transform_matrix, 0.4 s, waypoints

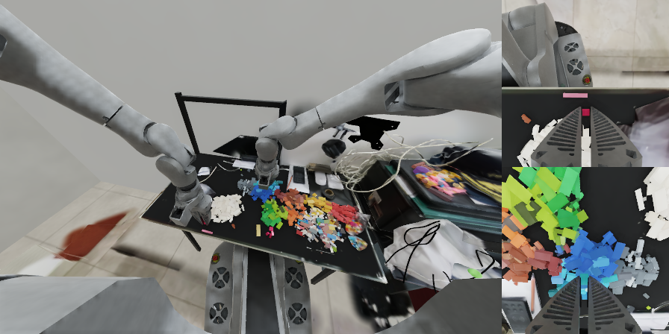R 376 -47 46, 29 -7 -95, 21 98 0, 12. L 185 228 23, 0 -1 -100, 22 97 -1, 13. Base. Camera -108 25 597, 75 1 -67, 0 -100 -1
right matrix: -0.933 0.212 0.292 0.376 0.201 0.977 -0.067 -0.047 -0.300 -0.004 -0.954 0.046; gripper: 0.012
left matrix: -0.975 0.224 -0.001 0.185 0.224 0.975 -0.005 0.228 0.000 -0.005 -1.000 0.023; gripper: 0.013
base: 0.000 0.000 0.000

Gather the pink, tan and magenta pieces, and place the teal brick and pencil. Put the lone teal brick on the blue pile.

right matrix: -0.931 0.215 0.296 0.379 0.204 0.977 -0.068 -0.047 -0.304 -0.003 -0.953 0.047; gripper: 0.026
left matrix: -0.975 0.223 0.003 0.187 0.223 0.975 -0.006 0.228 -0.004 -0.005 -1.000 0.021; gripper: 0.026
